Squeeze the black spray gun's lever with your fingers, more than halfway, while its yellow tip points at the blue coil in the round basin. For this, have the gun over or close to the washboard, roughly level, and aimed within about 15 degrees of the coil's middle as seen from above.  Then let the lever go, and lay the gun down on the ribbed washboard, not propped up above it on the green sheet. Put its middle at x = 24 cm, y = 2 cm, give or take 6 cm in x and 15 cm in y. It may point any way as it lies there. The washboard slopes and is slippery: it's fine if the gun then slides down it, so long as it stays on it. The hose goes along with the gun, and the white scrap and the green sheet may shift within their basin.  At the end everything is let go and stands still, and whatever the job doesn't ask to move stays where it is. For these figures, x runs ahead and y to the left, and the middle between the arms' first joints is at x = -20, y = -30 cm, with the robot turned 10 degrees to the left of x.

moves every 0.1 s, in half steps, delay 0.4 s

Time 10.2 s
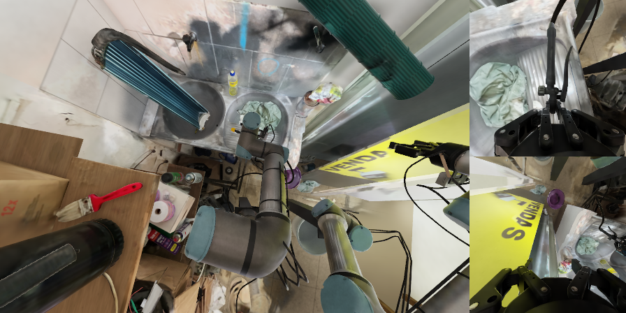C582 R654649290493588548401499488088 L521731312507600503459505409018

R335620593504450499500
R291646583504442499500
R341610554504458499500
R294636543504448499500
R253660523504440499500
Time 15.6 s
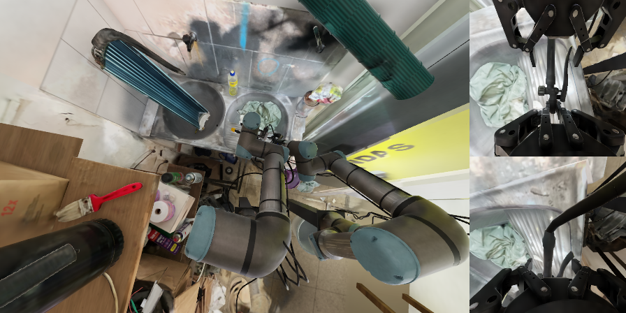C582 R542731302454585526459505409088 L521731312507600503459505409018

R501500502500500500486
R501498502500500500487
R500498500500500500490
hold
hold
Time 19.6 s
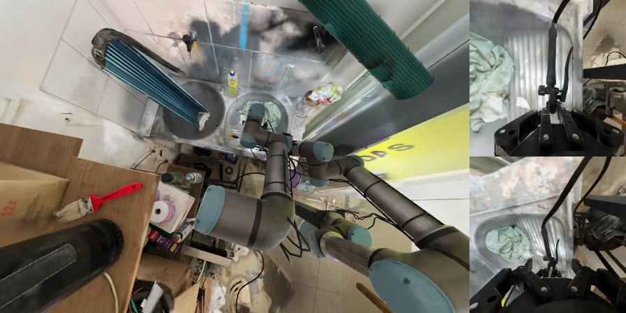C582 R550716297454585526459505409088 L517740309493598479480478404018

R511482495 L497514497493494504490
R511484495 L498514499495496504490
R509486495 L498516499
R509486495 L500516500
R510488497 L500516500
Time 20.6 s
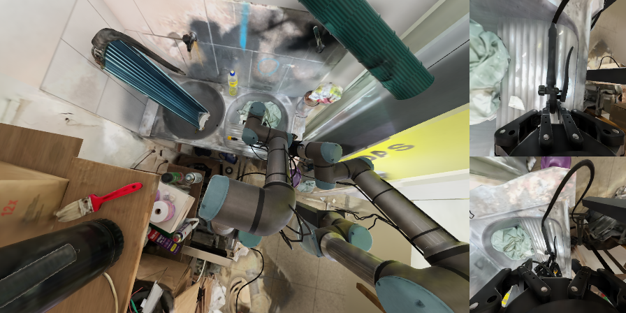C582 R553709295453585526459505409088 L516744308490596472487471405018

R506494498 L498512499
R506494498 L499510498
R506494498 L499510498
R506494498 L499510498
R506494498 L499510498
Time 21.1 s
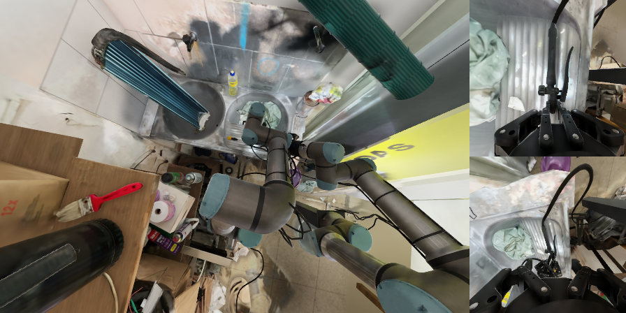C582 R554708295453585526459505409088 L516746308490596472487471405018

R506494498 L498512501
R504494499 L498512501
R504494499 L498512501
R504494499 L499510498
R504496499 L499508498
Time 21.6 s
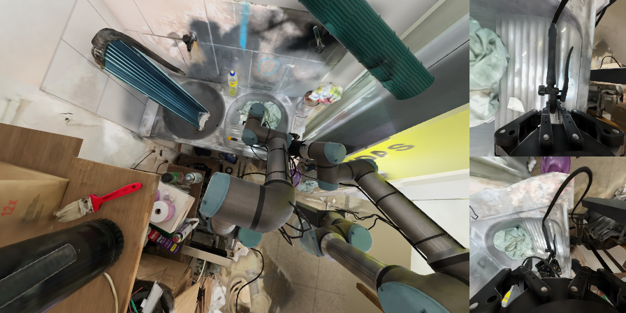C582 R555707295454585526459505409088 L516747308490596472487471405018

L499506498
L499504498
L498504499
hold
hold
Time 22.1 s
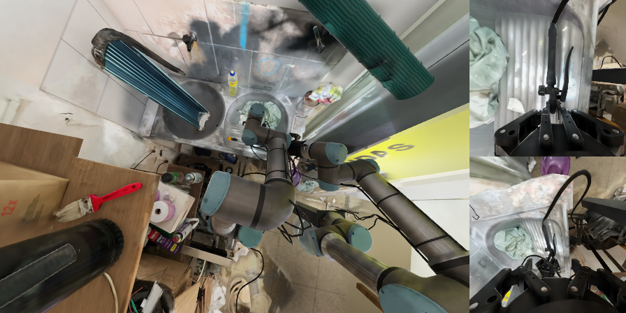C582 R555706294454585526459505409088 L516748308490596472487471405018

hold
hold
L500498500500500500523
L500498500500500500523
L500496500500500500523
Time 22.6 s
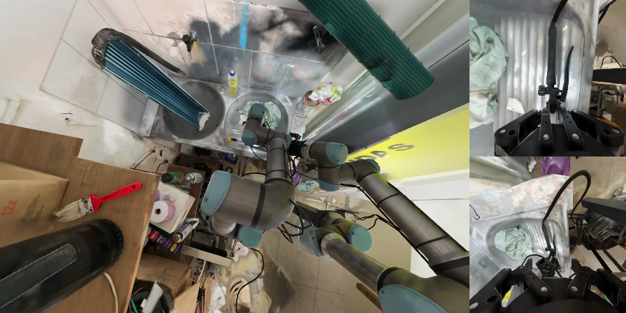C582 R555706294454585526459505409088 L516749308490595472487471405018

L501496502500500500523
L502474508500500500512
L506454515
L508410521502500499512
L509374524502500499512
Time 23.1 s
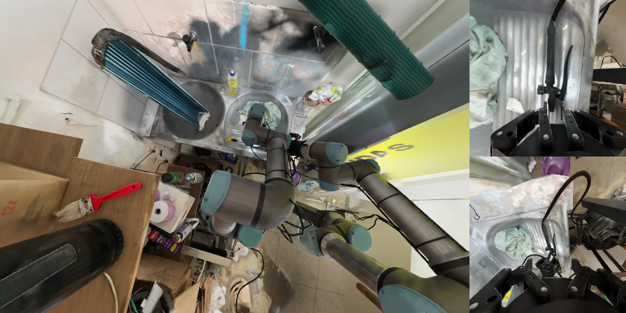C582 R556706294454585526459505409088 L516749308490595472487470405041

L508346521502500499536
L506328515502500499536
L505342509502500499536
L503360503502500499535
L502400501502500499519
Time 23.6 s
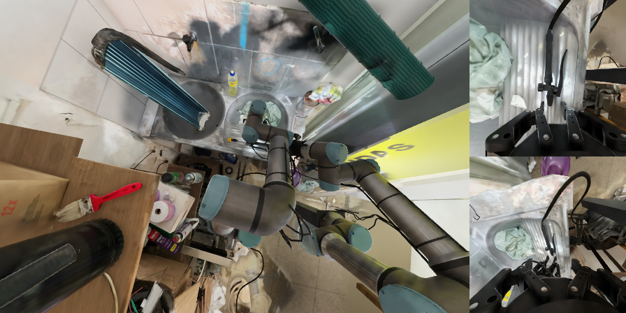C582 R556706294454585526459505409088 L517738310490595472487470405052

L502434501500500500511
L502462501
L502480501
L502488501
L502492501
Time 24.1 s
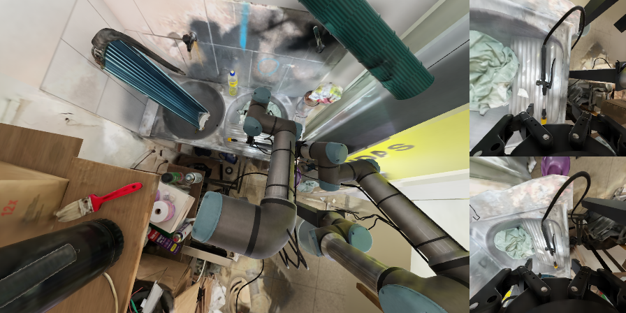C582 R556706294454585526459505409088 L517718311490595472487471405088

L502494501
L502496501
hold
hold
hold
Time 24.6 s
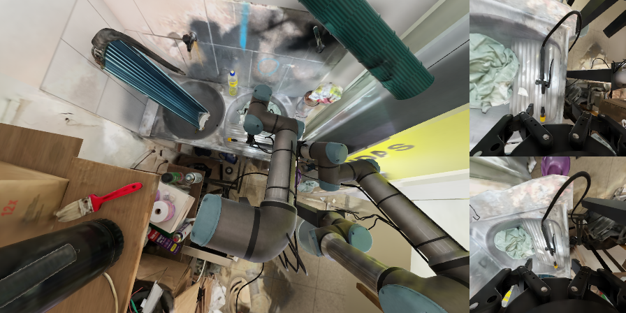C582 R556706294454585526459505409088 L517716311490595472487470405088

hold
hold
hold
hold
hold
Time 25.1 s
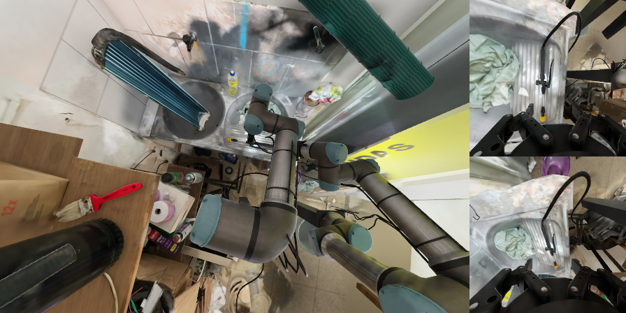C582 R556706294454585526459505409088 L517715311490595472487471405088

hold
hold
hold
hold
hold
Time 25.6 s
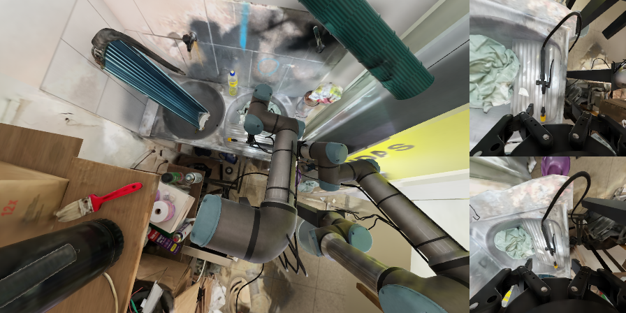C582 R556706294454585526459505409088 L517715311490595472487471405088

hold
hold
hold
hold
hold
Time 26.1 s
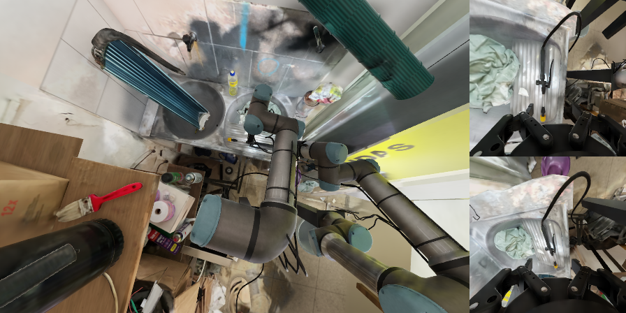C582 R556706294454585526459505409088 L517715311490595472487471405088

done
